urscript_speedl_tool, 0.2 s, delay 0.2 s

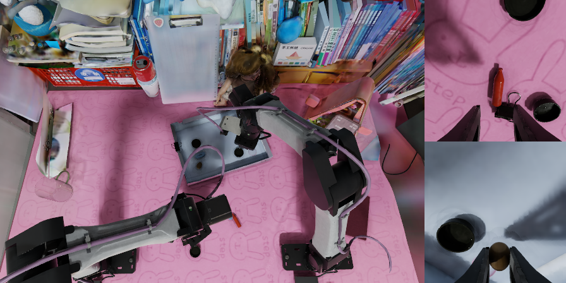R 117 788 313, -1 100 2, 38 -2 92, 16. L -53 764 42, 0 100 0, 60 0 -80, 26. Camera 822, 0 93 37, 100 0 0

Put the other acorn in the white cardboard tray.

speedl(in_tool([0.001, 0.000, -0.002, 0.00, 0.00, 0.00]), a=5) # right
rq_move(253) # right
speedl(in_tool([0.007, -0.002, 0.005, 0.05, 0.02, 0.03]), a=5) # left
rq_move(183) # left
